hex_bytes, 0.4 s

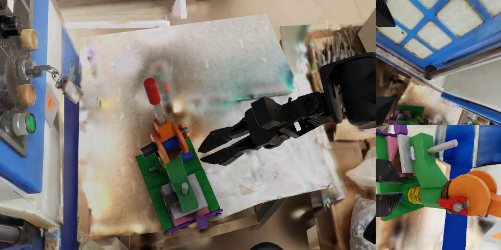R 42 950 308, -79 58 -20, -25 0 97, 16. L -209 511 -73, -32 84 44, 81 0 59, 108. Camera 1039, 0 93 37, 100 0 0

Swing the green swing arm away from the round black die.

A5E5637126B54A9926BCB800800800800800800000
